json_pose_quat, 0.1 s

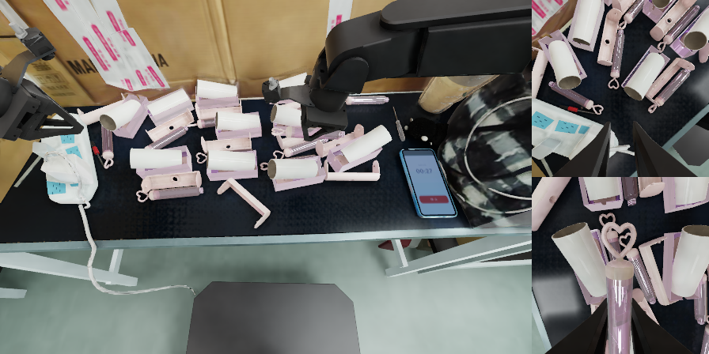R 520 -54 119, 4 15 -99, 100 -3 3, 20. L 479 356 181, 33 -27 -90, -64 -77 0, 22. Base. Camera 217 24 484, 48 1 -88, 2 -100 0
{"right": {"position": [0.520, -0.054, 0.119], "rotation": [0.042, -0.713, -0.697, -0.066], "gripper": 0.020}, "left": {"position": [0.479, 0.356, 0.181], "rotation": [0.074, 0.918, -0.330, 0.207], "gripper": 0.022}, "base": [0.000, 0.000, 0.000]}

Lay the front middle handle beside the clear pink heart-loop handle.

{"right": {"position": [0.549, -0.095, 0.117], "rotation": [0.037, -0.690, -0.720, -0.066], "gripper": 0.000}, "left": {"rotation": [0.075, 0.918, -0.330, 0.208], "gripper": 0.021}}
